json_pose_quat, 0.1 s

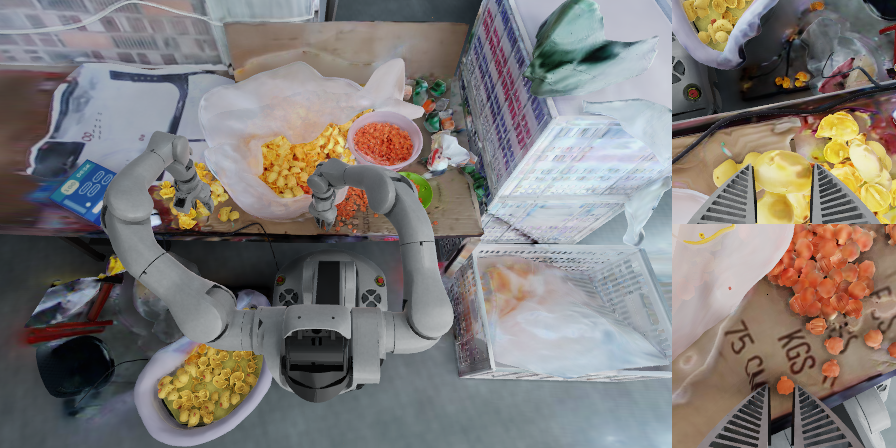R 502 20 5, -3 1 -100, -43 -90 0, 21. L 514 474 120, 7 12 -99, 18 97 13, 54. Camera -143 -42 1268, 46 1 -89, 2 -100 0
{"right": {"position": [0.502, 0.020, 0.005], "rotation": [0.003, -0.975, 0.221, 0.015], "gripper": 0.021}, "left": {"position": [0.514, 0.474, 0.120], "rotation": [0.032, 0.093, 0.993, 0.062], "gripper": 0.054}}

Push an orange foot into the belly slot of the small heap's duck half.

{"right": {"position": [0.500, 0.018, 0.001], "rotation": [-0.001, -0.976, 0.217, 0.017], "gripper": 0.022}, "left": {"gripper": 0.042}}
